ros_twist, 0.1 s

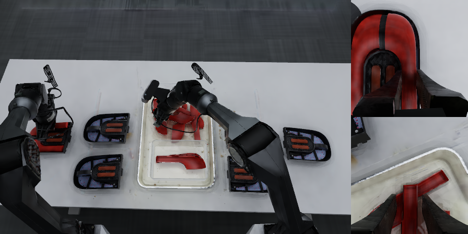R 415 70 44, 15 45 -88, 92 -40 -4, 36. L 353 441 70, 2 22 -98, 100 -2 1, 20. Camera 1 -2 856, 43 1 -90, 0 -100 -2

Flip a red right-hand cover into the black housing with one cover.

right_twist: {linear: {x: 0.000, y: 0.000, z: 0.000}, angular: {x: 0.00, y: 0.00, z: 0.00}}
right_gripper: {position: 0.036}
left_twist: {linear: {x: 0.000, y: 0.000, z: 0.000}, angular: {x: 0.00, y: 0.00, z: 0.00}}
left_gripper: {position: 0.000}
